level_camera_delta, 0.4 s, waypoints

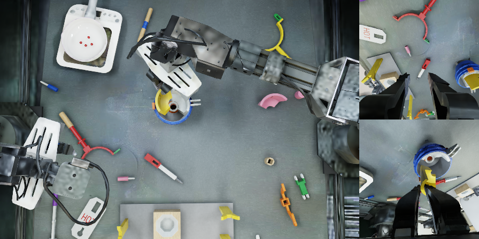R -40 705 119, -12 96 -24, 70 -10 -71, 6. L -220 616 -42, 25 96 -8, 28 1 96, 24. Camera 849, 0 100 7, 100 0 0

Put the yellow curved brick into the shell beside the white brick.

R500521500500500500494 L500500500500500500501
